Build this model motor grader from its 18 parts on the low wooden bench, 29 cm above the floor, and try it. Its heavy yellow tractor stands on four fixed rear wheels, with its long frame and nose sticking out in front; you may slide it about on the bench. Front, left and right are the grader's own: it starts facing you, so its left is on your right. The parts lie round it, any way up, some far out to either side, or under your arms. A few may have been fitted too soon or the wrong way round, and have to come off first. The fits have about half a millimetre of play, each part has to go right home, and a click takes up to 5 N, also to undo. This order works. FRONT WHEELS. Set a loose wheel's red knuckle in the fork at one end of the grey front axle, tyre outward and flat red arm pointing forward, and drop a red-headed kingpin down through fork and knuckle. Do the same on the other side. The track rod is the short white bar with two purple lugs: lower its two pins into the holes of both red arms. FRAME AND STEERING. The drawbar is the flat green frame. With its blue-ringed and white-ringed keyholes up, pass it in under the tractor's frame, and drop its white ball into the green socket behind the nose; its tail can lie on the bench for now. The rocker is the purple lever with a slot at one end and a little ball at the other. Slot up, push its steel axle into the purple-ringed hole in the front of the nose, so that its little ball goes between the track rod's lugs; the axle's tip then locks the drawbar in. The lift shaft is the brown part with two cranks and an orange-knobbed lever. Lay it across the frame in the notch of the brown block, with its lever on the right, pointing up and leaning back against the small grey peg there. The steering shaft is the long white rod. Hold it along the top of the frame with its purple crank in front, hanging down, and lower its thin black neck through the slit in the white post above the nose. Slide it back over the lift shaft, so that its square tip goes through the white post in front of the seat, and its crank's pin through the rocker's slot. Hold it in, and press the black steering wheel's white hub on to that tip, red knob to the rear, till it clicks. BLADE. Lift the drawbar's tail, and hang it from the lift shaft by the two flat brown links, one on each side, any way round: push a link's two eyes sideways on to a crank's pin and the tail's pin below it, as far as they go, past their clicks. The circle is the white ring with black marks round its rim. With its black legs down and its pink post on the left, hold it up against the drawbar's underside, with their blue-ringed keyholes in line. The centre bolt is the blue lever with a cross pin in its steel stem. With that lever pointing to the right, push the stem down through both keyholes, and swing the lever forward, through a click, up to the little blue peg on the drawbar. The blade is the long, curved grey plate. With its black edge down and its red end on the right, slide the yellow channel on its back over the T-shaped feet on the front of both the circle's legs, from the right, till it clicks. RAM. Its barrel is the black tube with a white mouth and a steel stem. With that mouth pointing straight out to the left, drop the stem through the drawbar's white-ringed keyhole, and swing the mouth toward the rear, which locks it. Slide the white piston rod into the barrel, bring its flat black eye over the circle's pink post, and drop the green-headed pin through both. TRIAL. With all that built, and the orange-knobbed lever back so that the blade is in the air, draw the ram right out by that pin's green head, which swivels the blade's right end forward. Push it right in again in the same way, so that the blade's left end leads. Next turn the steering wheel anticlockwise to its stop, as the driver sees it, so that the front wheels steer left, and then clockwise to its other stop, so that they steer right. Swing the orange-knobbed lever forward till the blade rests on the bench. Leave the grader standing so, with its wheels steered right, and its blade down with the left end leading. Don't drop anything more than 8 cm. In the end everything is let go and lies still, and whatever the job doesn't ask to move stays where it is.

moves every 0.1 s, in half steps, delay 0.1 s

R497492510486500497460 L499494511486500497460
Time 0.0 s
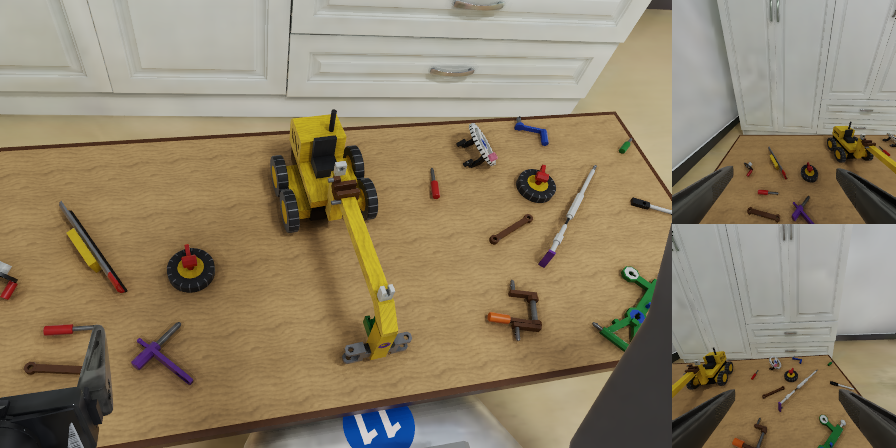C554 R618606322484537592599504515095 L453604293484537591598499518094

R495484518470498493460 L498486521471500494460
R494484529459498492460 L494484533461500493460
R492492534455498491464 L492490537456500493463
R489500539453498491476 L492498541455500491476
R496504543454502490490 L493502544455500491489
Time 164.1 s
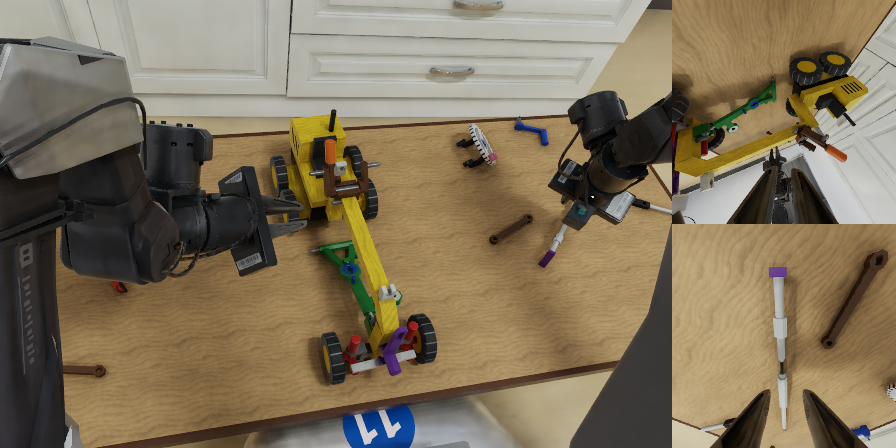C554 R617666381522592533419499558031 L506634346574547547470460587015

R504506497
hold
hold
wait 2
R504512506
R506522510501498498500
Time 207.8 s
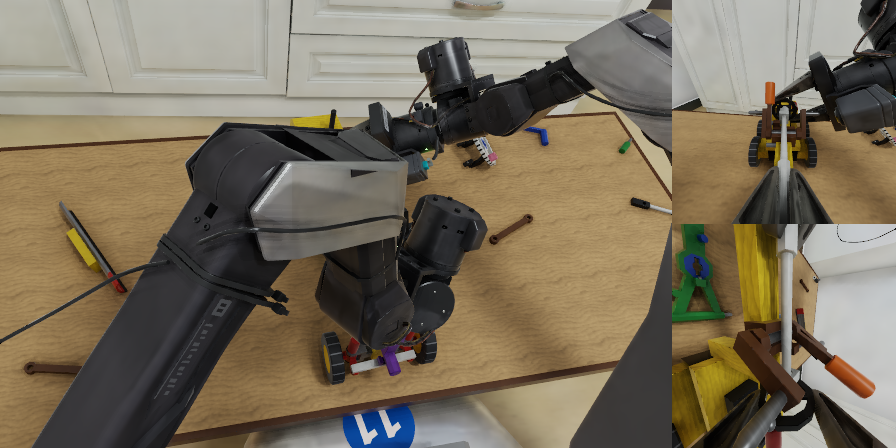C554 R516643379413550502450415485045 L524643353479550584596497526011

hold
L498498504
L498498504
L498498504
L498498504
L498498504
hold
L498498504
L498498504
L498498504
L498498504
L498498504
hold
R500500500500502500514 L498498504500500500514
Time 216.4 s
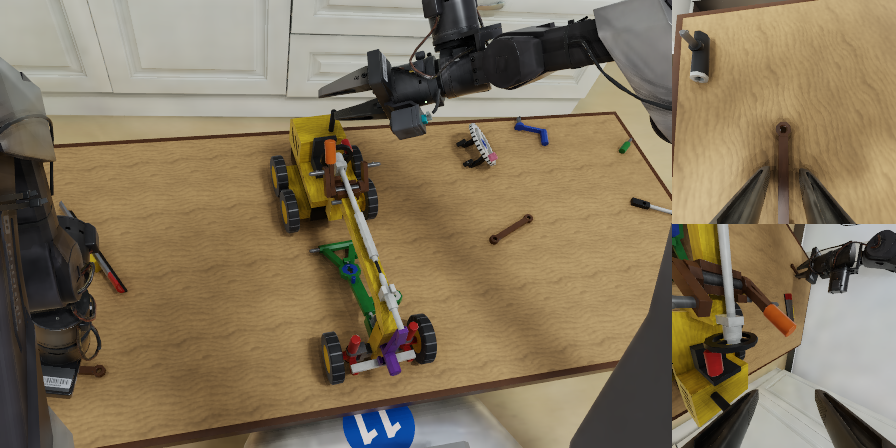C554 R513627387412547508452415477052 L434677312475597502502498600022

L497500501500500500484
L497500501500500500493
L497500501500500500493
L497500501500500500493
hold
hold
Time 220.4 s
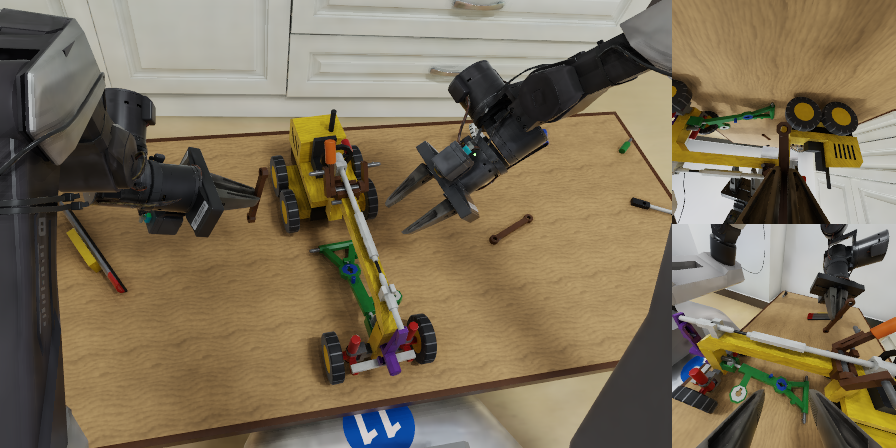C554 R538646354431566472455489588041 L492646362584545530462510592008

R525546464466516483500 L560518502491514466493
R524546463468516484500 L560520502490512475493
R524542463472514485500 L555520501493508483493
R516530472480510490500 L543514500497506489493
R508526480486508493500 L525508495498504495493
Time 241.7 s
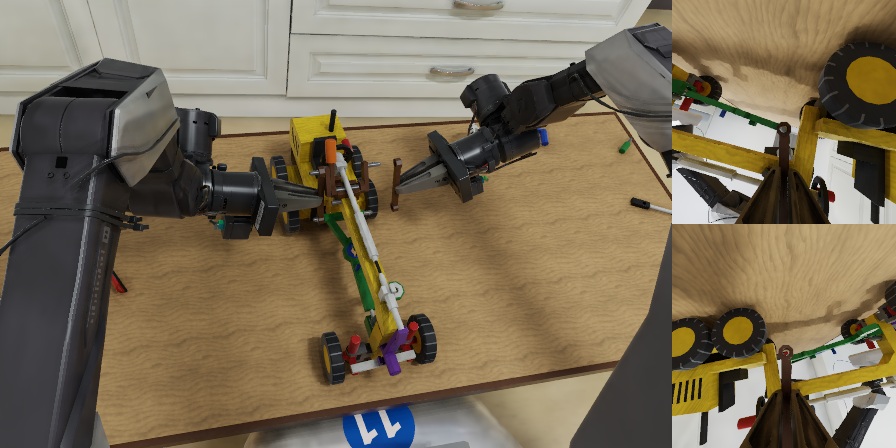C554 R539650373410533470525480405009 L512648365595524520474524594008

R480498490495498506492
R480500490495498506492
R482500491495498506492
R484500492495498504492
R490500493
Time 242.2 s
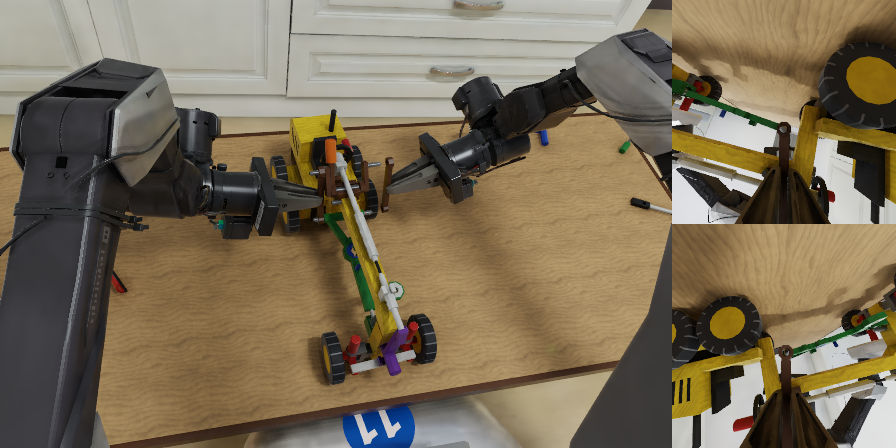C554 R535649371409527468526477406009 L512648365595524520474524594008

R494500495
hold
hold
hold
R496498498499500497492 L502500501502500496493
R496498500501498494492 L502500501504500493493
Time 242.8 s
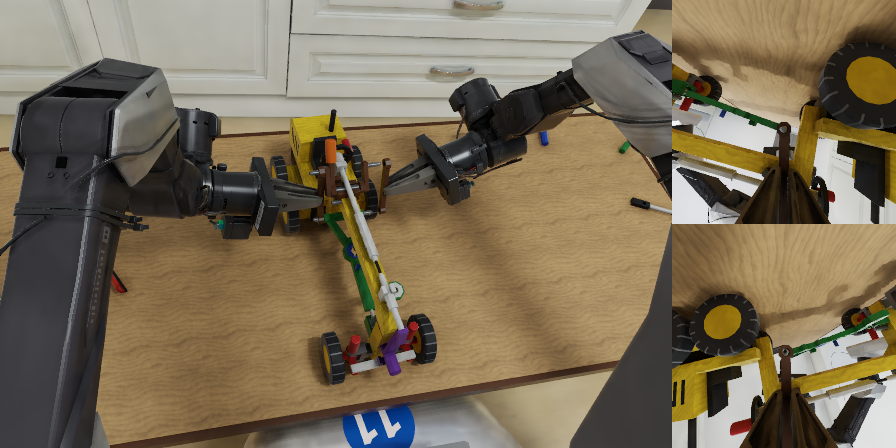C554 R535649371409526468527477406009 L512648365595523520474524594008

R496498500503498490492 L503500499504502493493
R496498503503498490492 L503502499502502492493
hold
R499496502
hold
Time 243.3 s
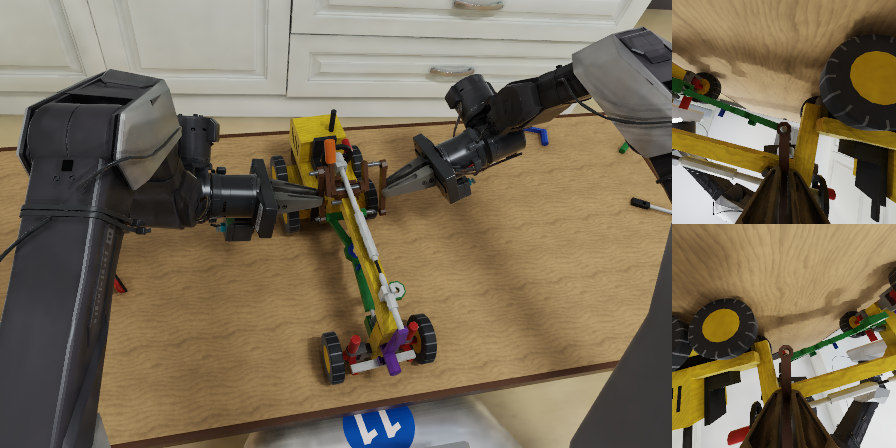C554 R534649371411532467526475407009 L513648365596518520476523594008

hold
R499498502
R499496502500498500492
hold
hold
R502504501
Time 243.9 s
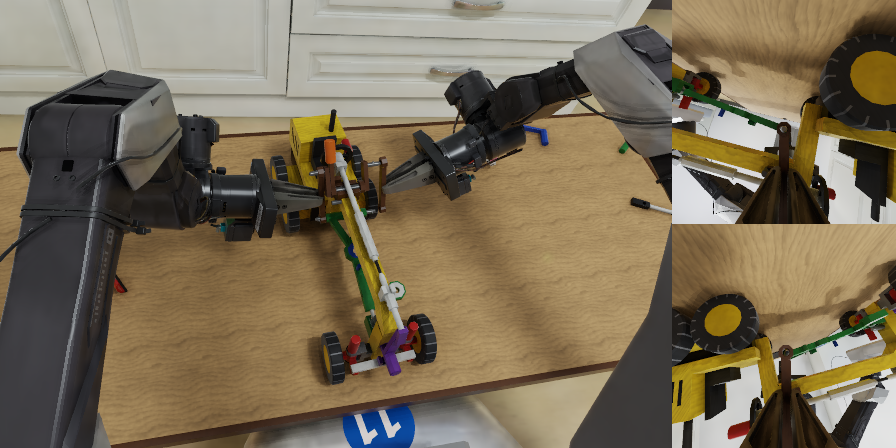C554 R534648371412532466527475407009 L513648365596518520476523594008

hold
hold
hold
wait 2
R493500496
R486502493498500499492
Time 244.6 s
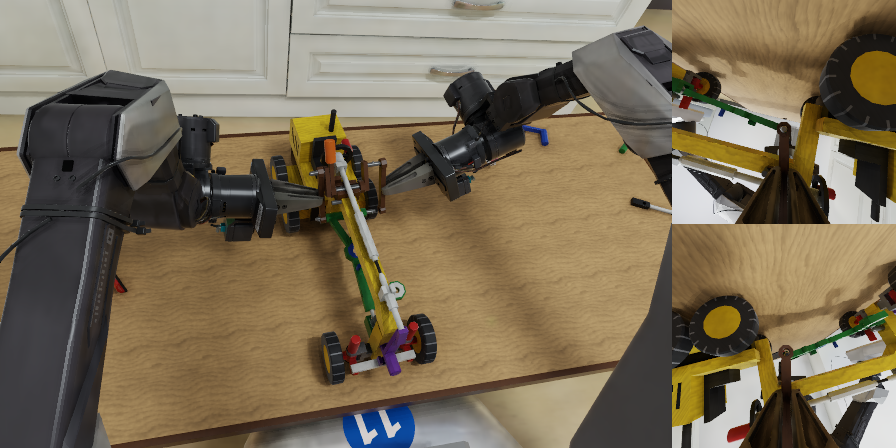C554 R534649371412532466527475407009 L513648365596518520476523594008

R481500493
R479500489
R481502493
R483502494
R481502493
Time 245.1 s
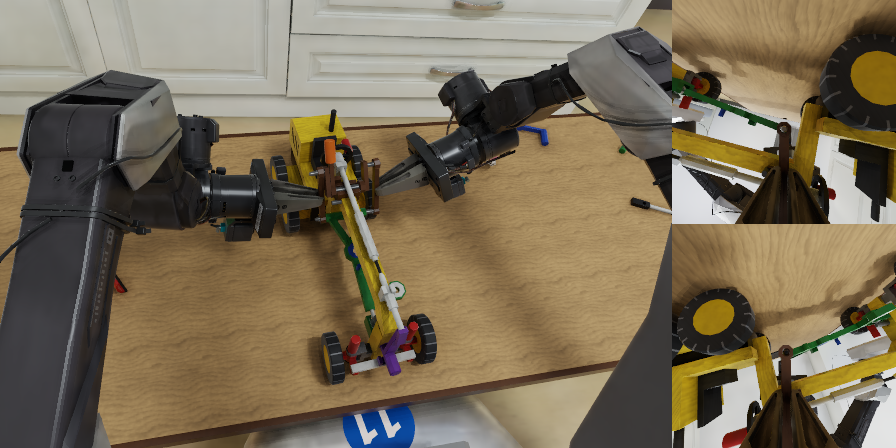C554 R531649370411532466526473407009 L513648365596518520476524594008

R478502491
R478502491 L499498502501498503493
R478502491
R481502493 L496496503502498505493
R482502491 L496496503
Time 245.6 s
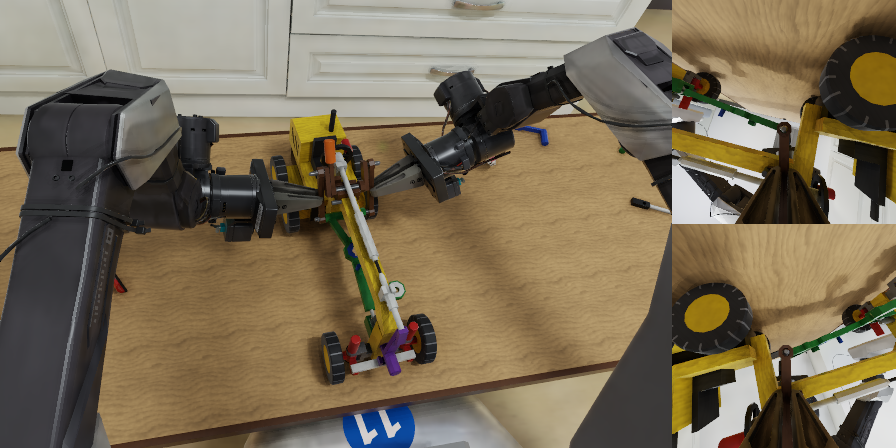C554 R530649370411532466526473407009 L512649365596519520476523594008

R488502496 L496496503500498504493
R497500501 L496496503501498507493
R499500502504500500492 L495494504501500507493
L496494503501500507493
L496494503500500509493
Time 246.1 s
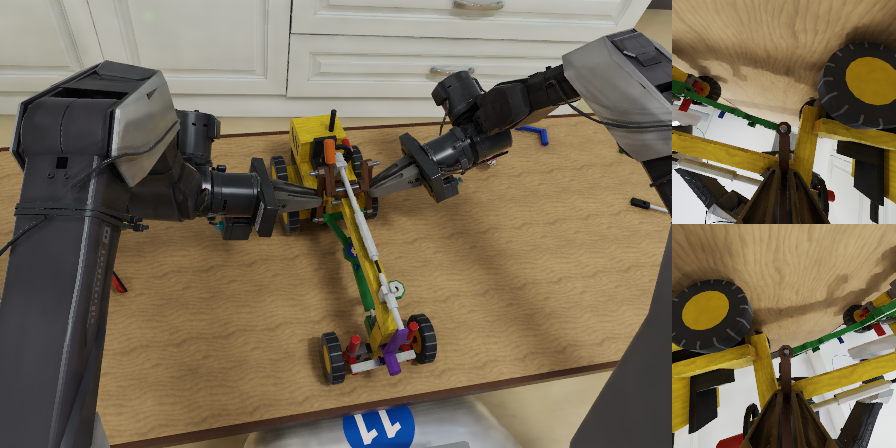C554 R529649370412532466527474407009 L512649365595523520474523594008

L496494503501500507493
L498494504
L498496504
L498496504
L498494504
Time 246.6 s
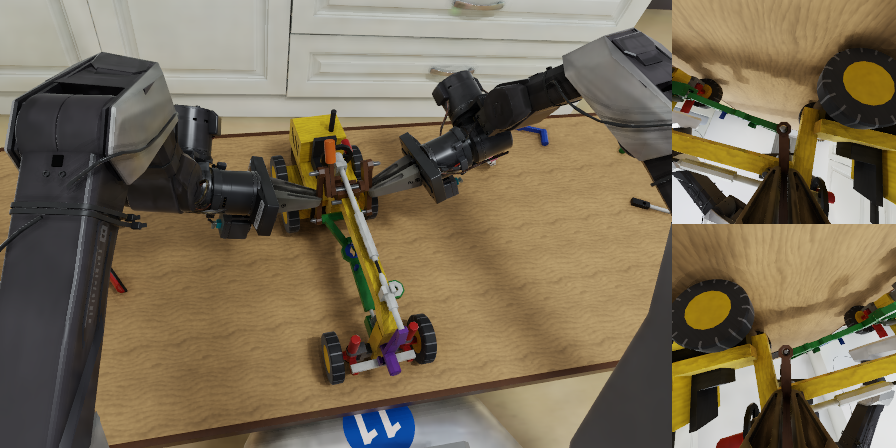C554 R529649370411532466526475407008 L512649365594527520473524593008

L498496504
L498496504
L498496504
L499496502
hold
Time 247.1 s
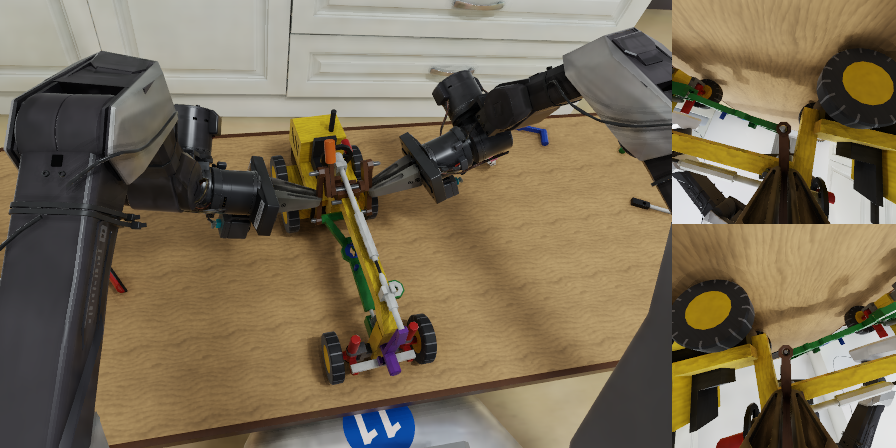C554 R529649370412532467526475407008 L512649365594527520473523594008

hold
R498500499499500506493 L500502500500500496493
R496498498497502514493 L502504496499500493493
R493500496498502513492 L502504496500500491493
R490502493 L502504496499500493493
R489500495 L501502498499502493493
R488500494
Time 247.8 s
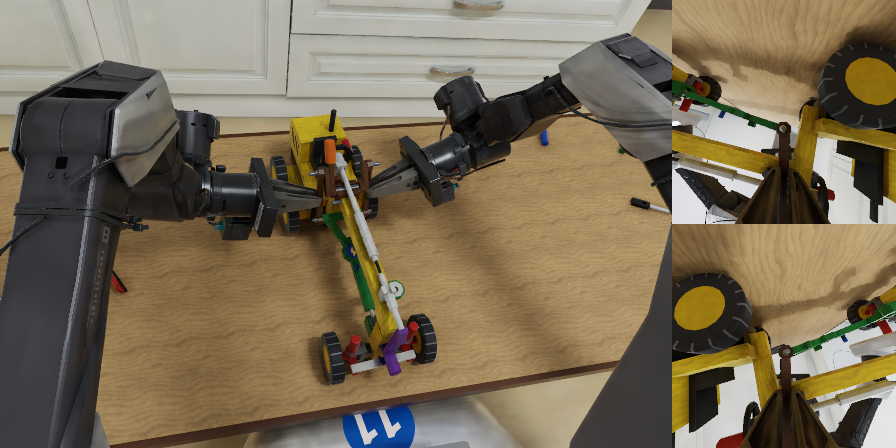C554 R528649369409527468526475407009 L512649365595522521474523594008

R490498497 L502500501501500498493
R496498500 L500496504502498501493
R501496503504498502493 L498496504500500504493
R504494505 L496498503498500508493
R504494505 L497498501497500510493
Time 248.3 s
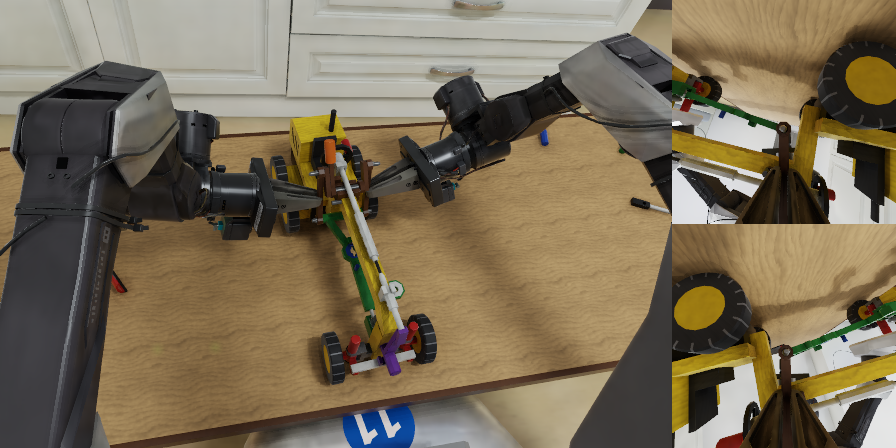C554 R528649369409527467526475407009 L512649365595523520475523594008

R503496504 L499498502497498510493
R503498504 L500498500499498506493
R504498502
R503498504
R504498502
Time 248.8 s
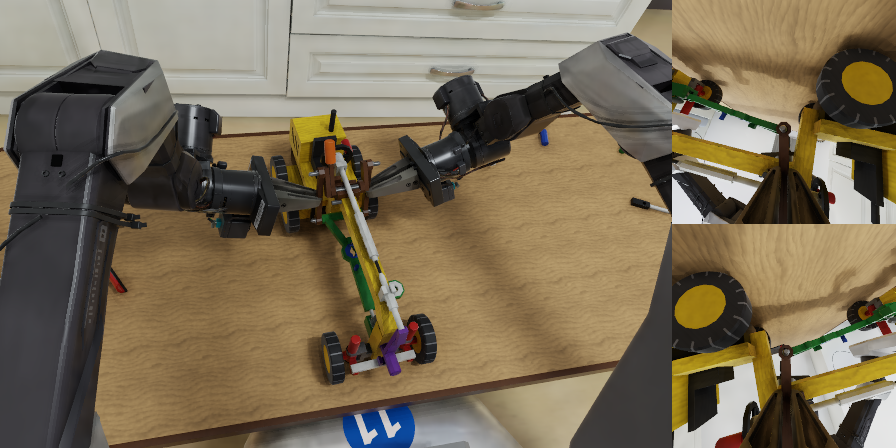C554 R528649369409527467527476407009 L512649365594528520473523594008

R504498502
R503498504
R504498502
hold
R502498501500500500514
R500498500500500500512
R505496503500500500509
R513496505
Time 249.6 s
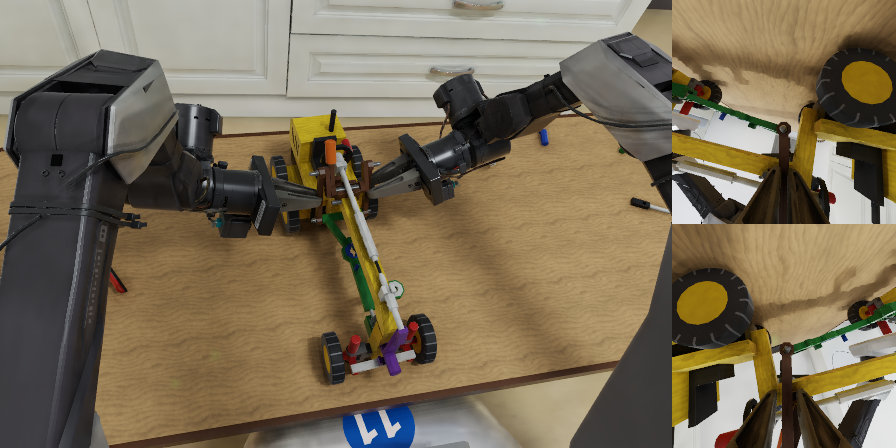C554 R528648370409526467527477407019 L512649365594528520473523594008

R529496513504500497500
R542496524509502496500
R547498535522504493509
R543502543532504490509
R539500542536502487505
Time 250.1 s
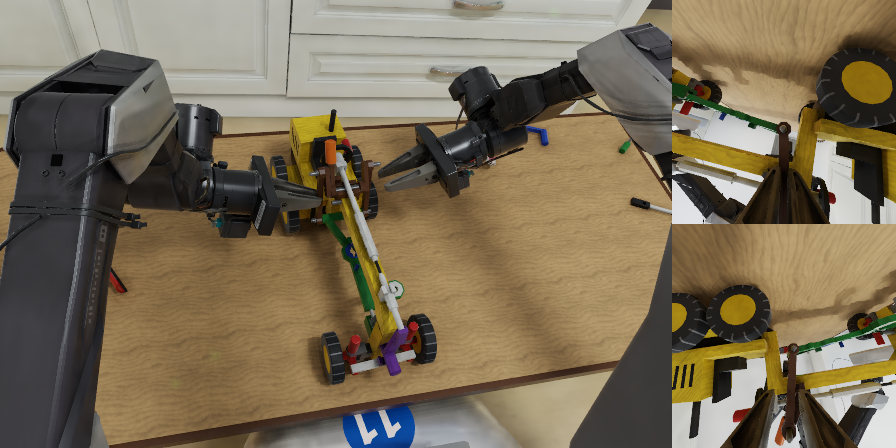C554 R535647374410532470527488405025 L512649365594528520473523594008

R534500540537502490500
R532500539537500490500
R532500539536500487500
R534502535534500486500
R531500536534500486500
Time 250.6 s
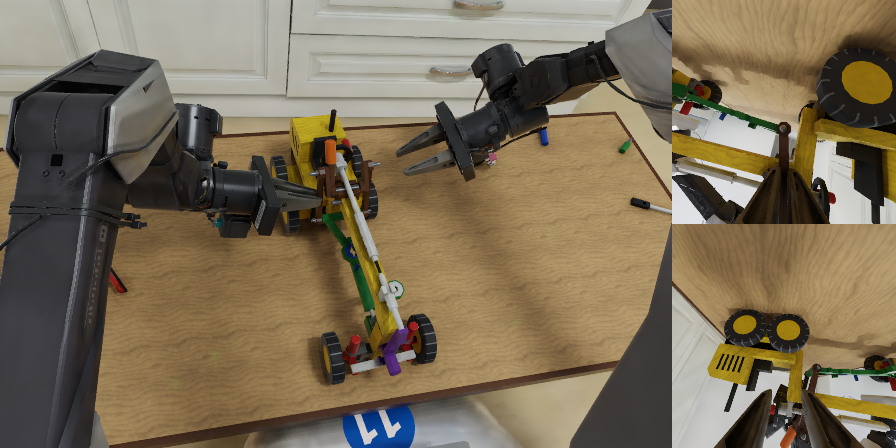C554 R542648383414549483528518406028 L512649365594528520473523594008

R533500537534498486500
R534500535535498484500
R535502536533498483500
R535500536533498483500
R537502537531498482500
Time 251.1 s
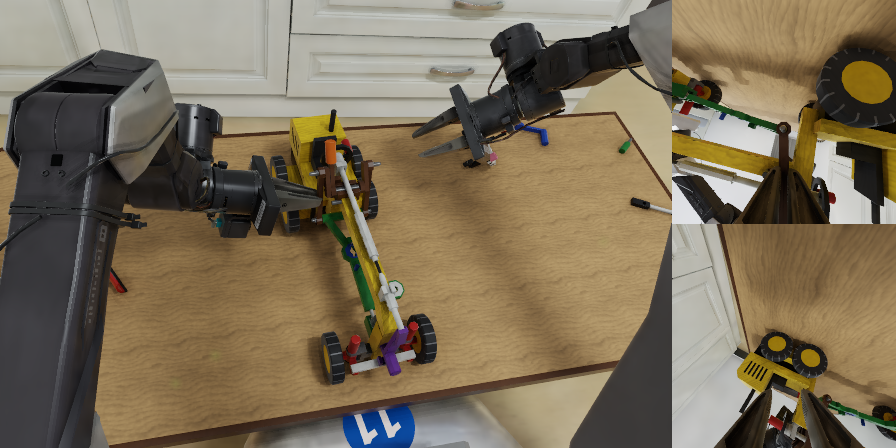C554 R548648391421561497534540415028 L512649365594528520473523594008

R540504536532496481500
R540506536531496480500
R542508537531498480500
R542512537532496478500
R544514536530496477500
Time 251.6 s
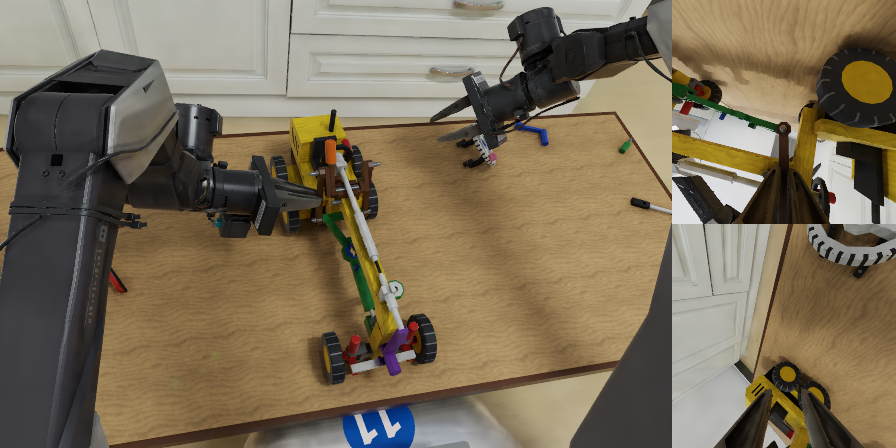C554 R558648402432572516547559434028 L512648365594528520473523594008

R547516535528496476500
R548518534526496475500
R550522535524496474500
R550526535524496474500
R552530534524496472500
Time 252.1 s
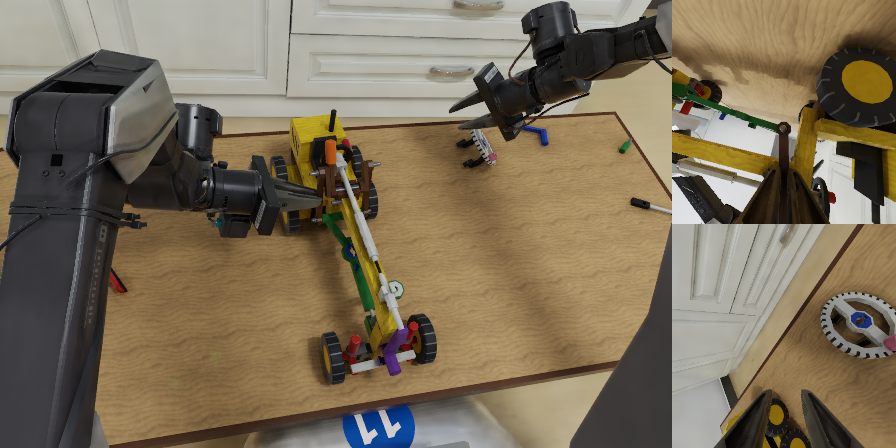C554 R568651412447578533563563454028 L512648365594528520473523594008

R554532530522496471500
R555532528522496471500
R558534527520496470500
R559538526518496469500
R561538527518496469500
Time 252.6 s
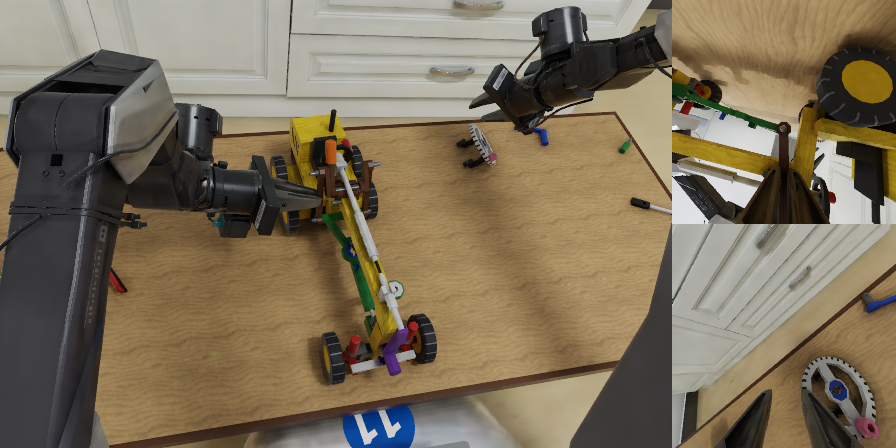C554 R580655421465580549580553471028 L512648365594528520473522594008

R562540523516498468500
R563540521515498467500
R564538519514498464500
R567536519514498464500
R564536515510498467500
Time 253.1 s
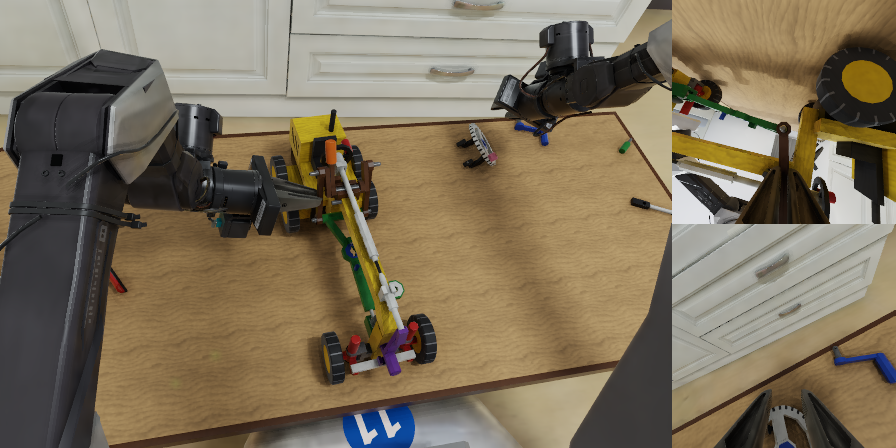C554 R594661428485577562593532483028 L512648365594528520473522594008

R559534512508500471500
R547530509505502478500
R535530507502502483500
R528528507501502485500
R525524508501500489500
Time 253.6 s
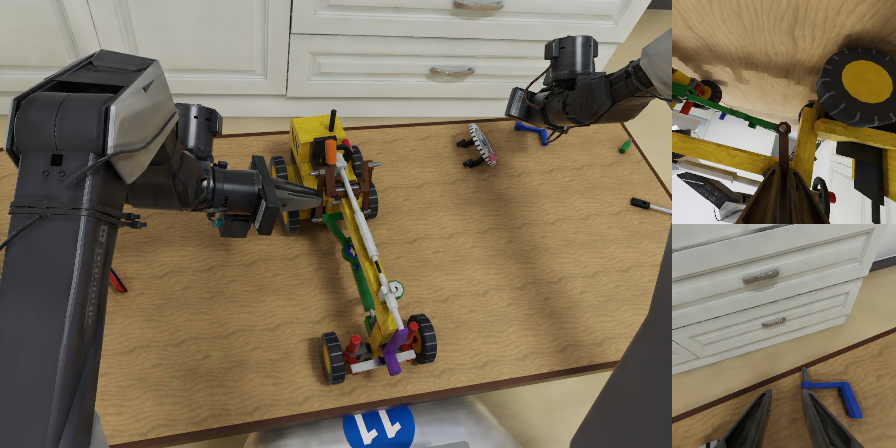C554 R604665432500573568598513486028 L512648365594528520473522594008

R521520506500500491500
R520518506500502491500
R517518506499502493500
R515518506501500494500
R518518505499502493500
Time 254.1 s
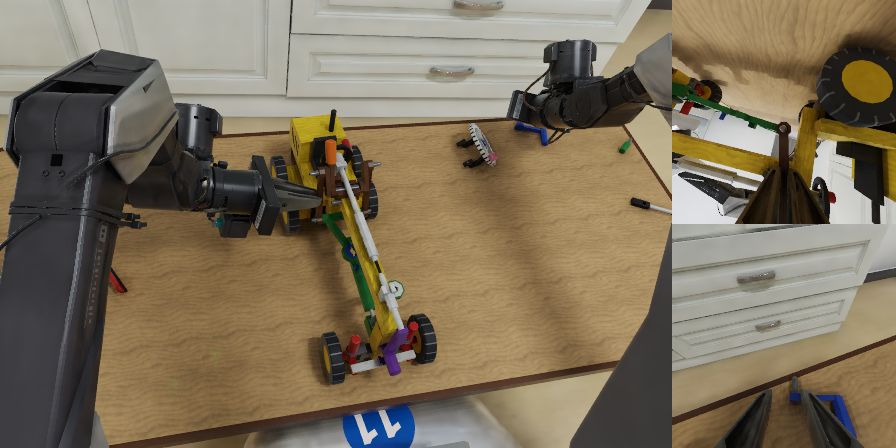C554 R608667435505571570599507486028 L512648365594528520473522594008

R515518501499502493500
R510514498
R507512495
R505510494
R505508496
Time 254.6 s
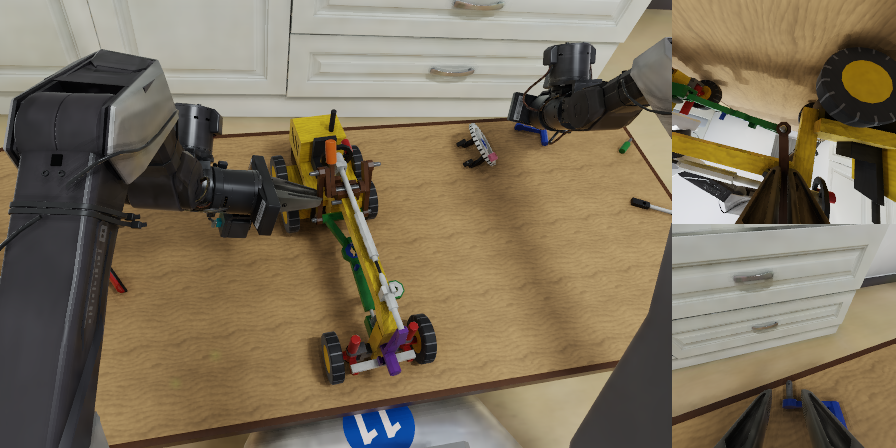C554 R609669436507570571599504486028 L512648365594528520473522594008

R505508496
R505508496
R504506497
R502504496
hold
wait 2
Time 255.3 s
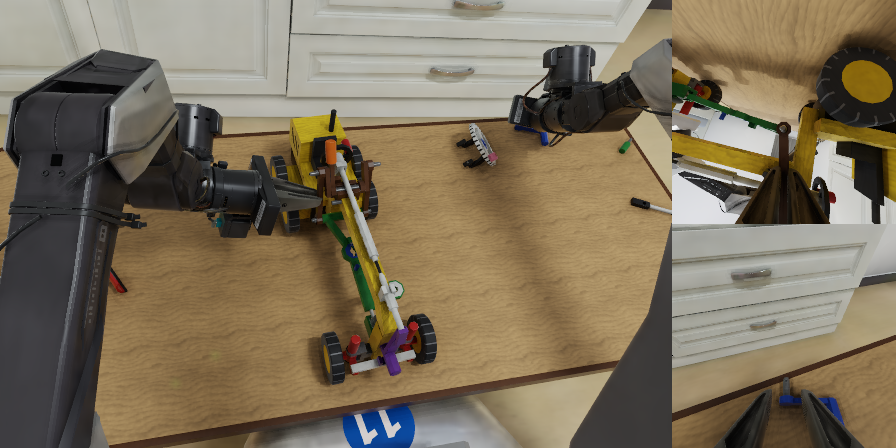C554 R610670436508571570599503486028 L512648365594528520473522594008

hold
R499510511
R500518518499500502500
R502524519
R503526513
R503518508
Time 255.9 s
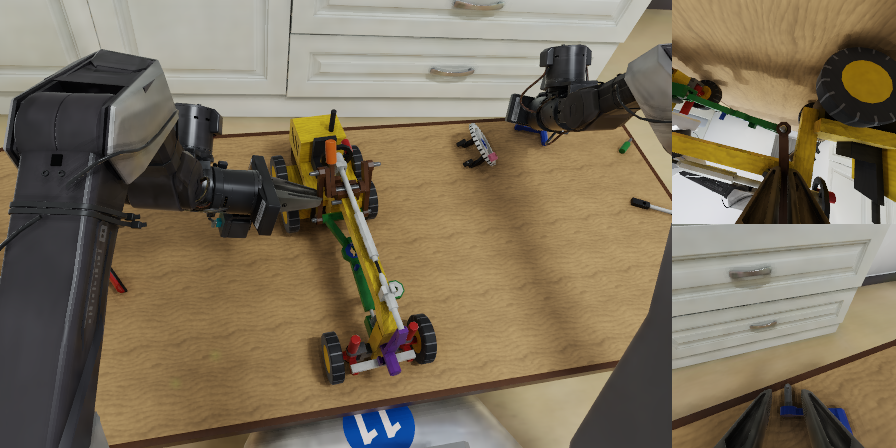C554 R610672438508571570599503486028 L512648365594528520473522594008

R501514507
R500512509
R501512512
R502514510
R501512507
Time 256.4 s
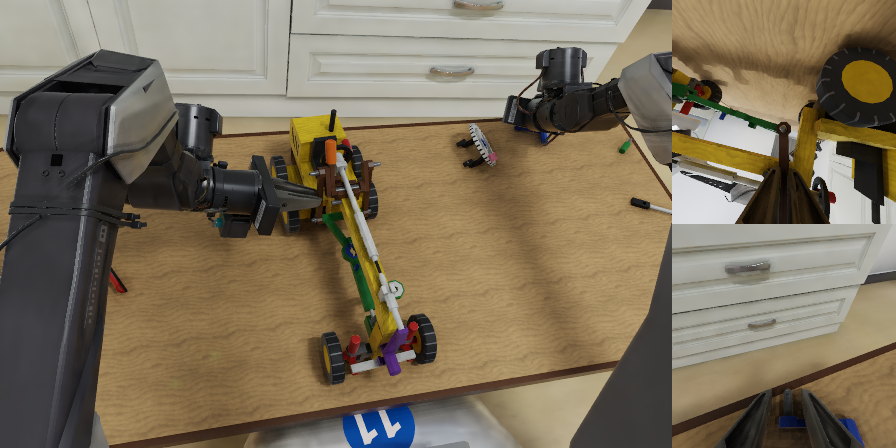C554 R610675441508571570599503486028 L512648365594528520473522594008

R502510505
R501506503499500502472
R502504501499500502472
R500502500499500502485
R501500503500500500493
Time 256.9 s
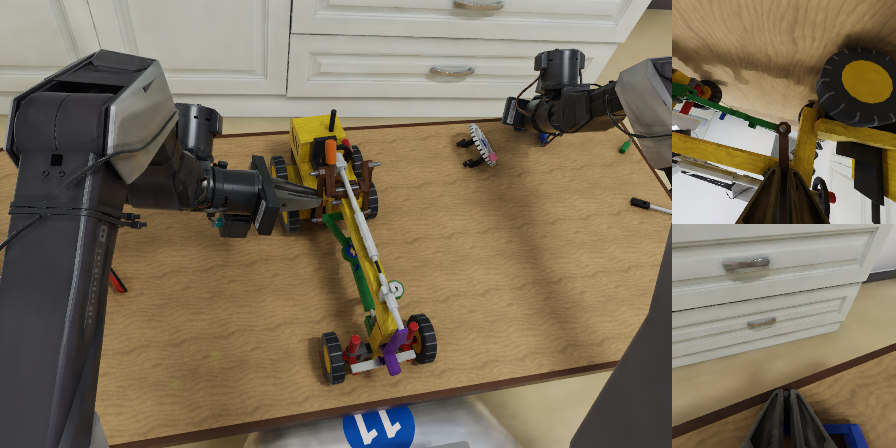C554 R610676441507572569599504486007 L512648365594528520473522594008

R499500502500500500493
R500500500500500500494
hold
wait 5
R487472498500502504494 L500500500500500500514
R474446493500506509494 L500500500500500500512
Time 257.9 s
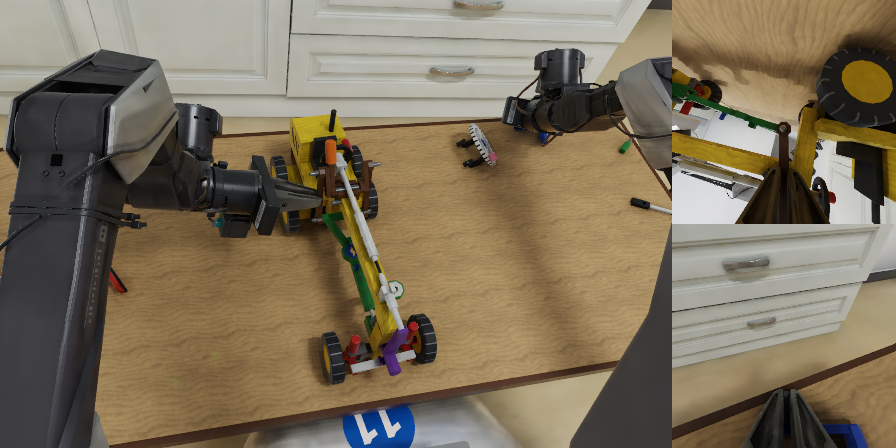C554 R610676441507572569599504486007 L512648365594528520473522594008

R472442497502504510494 L500500500498500499509
R454440497503508515494 L496500495
R439448487502514523494 L490498493
R435456482501510521494 L487498491
R430456480500510522494 L476490490
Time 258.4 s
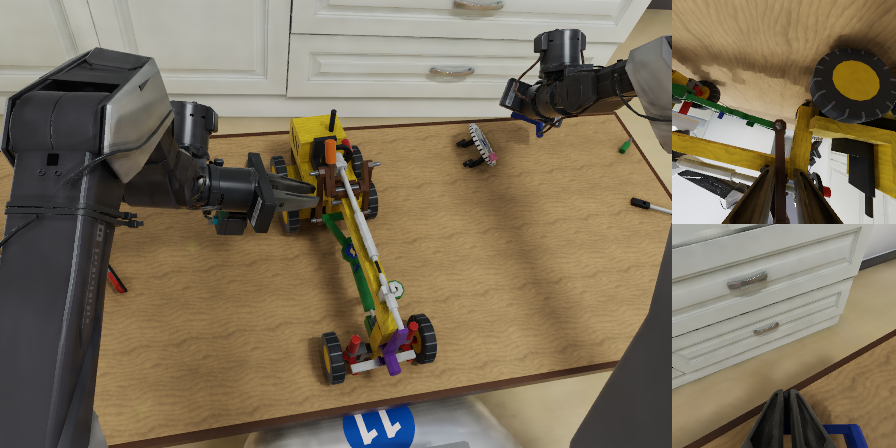C554 R604666439505573568596516475007 L510648366594528521473521594018

R427458476498514526494 L464486486
R437466479499510520494 L464486491
R439464478500510518494 L469462495502502501514
R439466473498514521494 L474440493505504503514
R442466473496512521494 L477432497507502504508
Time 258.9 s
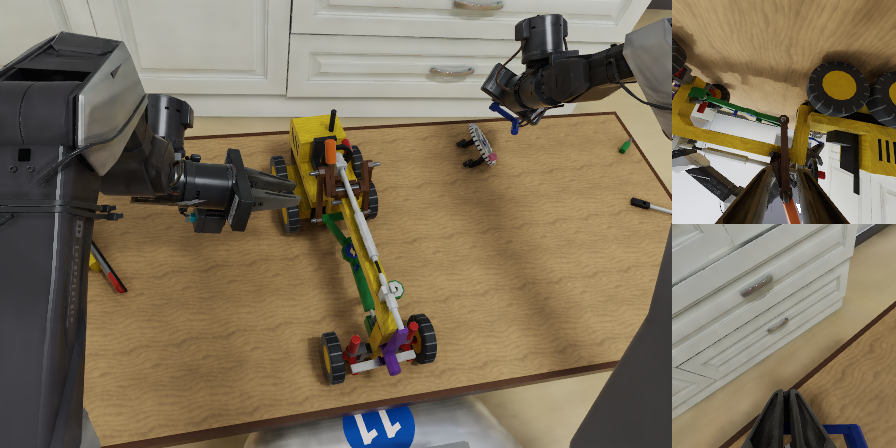C554 R591659434500575567587533463007 L504643363594529520474521594027

R437462470497512523494 L494444504519504507500
R435460464496516525494 L508464502528508512500
R446466470497510519494 L513480500520508508500
R442464468499510520494 L520486497519510507500
R440464460496516525494 L519490498526512511500
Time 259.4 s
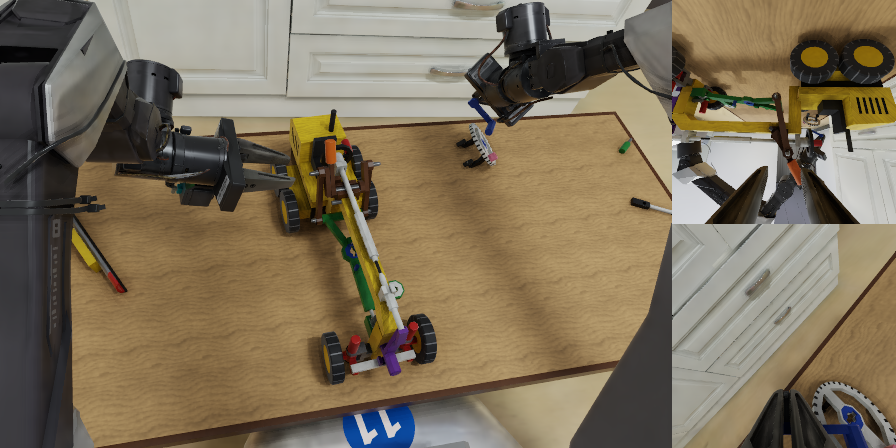C554 R579653427494576564573547451007 L502634364592532521477501597031

R449472467497510519494 L517490497519510507500
R447468464496510521494 L519488498519510507500
R446468456493518526494 L521490498525512513500
R457472466495512518494 L520492497518510509500
R452470462495510518494 L520488497519512507500
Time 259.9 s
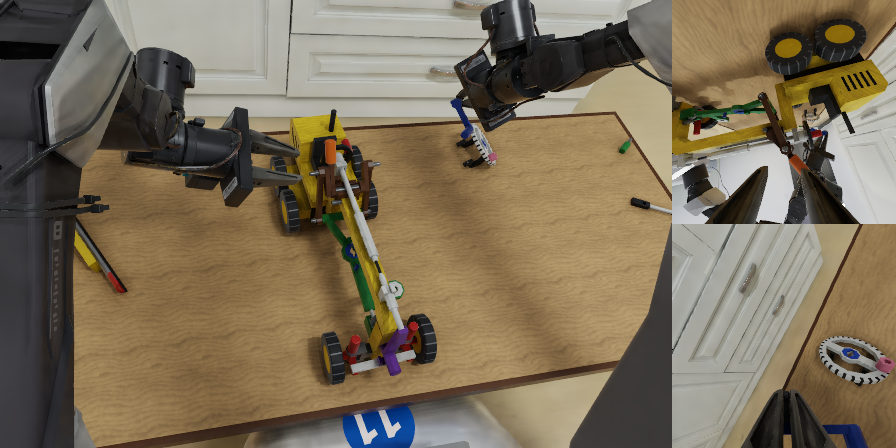C554 R568647418489578562555557438007 L504633365590537521486479597031

R450472452494518524494 L518490496524514510500
R459478461495510518494 L516492495517510506500
R454474458495510518494 L518490496519510507500
R453472451492520525494 L520490497525514513500
R466478462494512517494 L518490496516512508500
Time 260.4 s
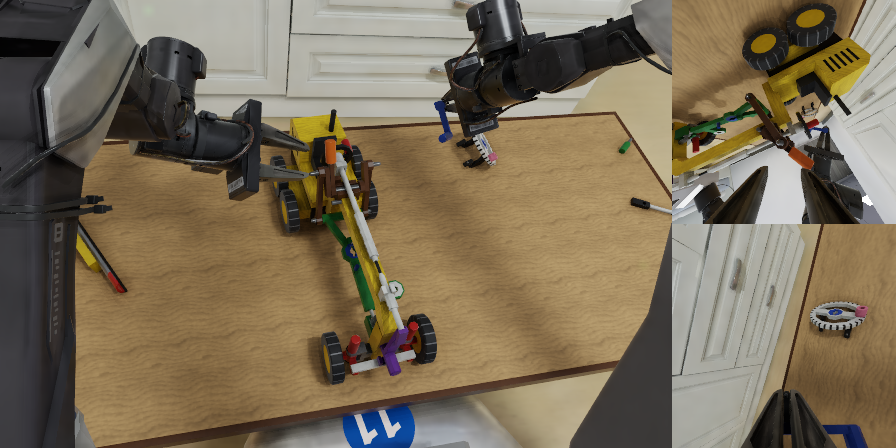C554 R560643410485579560537561430007 L506631365589540521496462592031

R459476457495510518494 L518488496517512506500
R458474447492518525494 L519490494526514511500
R455472434488520528494 L522486493529518513500
R449466433490520529494 L522482491529520513500
R454468432488522528494 L522484493529520513500
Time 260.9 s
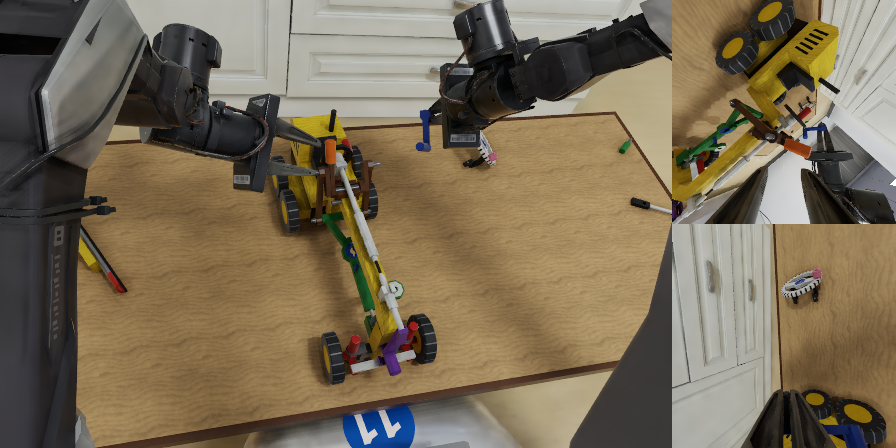C554 R551639397479580556508558419007 L509629365587546520513440579031

R457472431488520528494 L522484493529518513500
R470480453494510517494 L517488493517512506500
R476480459494508515494 L515488492514512507500
R478482460492514516494 L513492493516514508500
R480484456492514516494 L514490494517512506500
